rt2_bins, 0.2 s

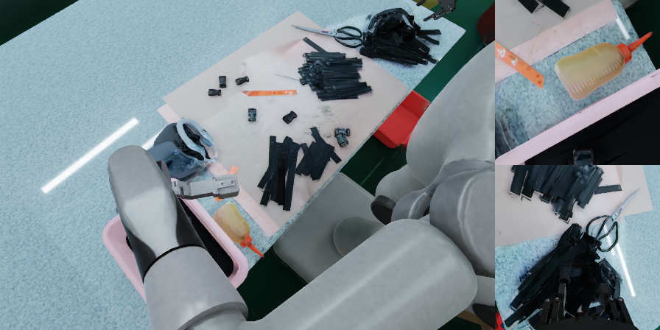R 292 -499 172, 46 37 -81, 88 -29 37, 45. L 348 459 98, -6 1 -100, -86 50 6, 23. Camera 126 444 795, 28 -28 -92, -71 -70 0

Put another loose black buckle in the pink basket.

0 128 128 128 128 128 128 86 128 128 127 128 129 128 111
